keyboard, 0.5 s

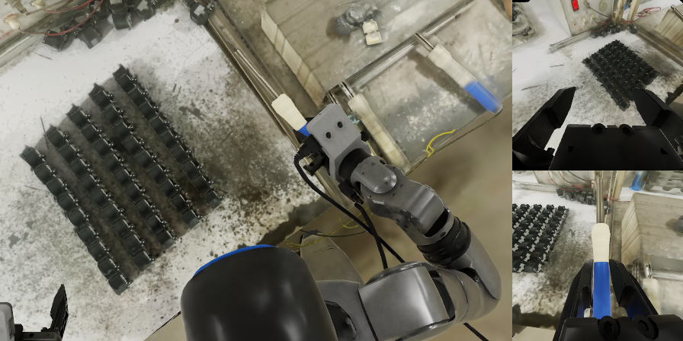R 71 853 201, -56 56 60, 73 0 68, 21. L -293 788 -30, 1 59 80, 100 -2 0, 82. Camera 967, 0 99 16, 100 0 0

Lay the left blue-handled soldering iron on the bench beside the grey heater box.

R> a43 f39 s7 k4 e2 l4 x21
